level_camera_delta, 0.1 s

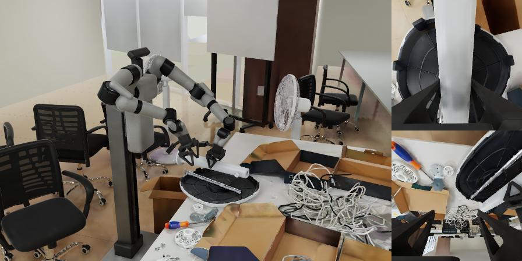R -7 716 1554, 41 91 -11, 26 0 97, 89. L 94 848 1775, -21 97 13, 55 1 83, 52. Camera 968, 0 34 94, 100 0 0

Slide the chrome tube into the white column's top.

R500500500500500500500 L517466503496499489459
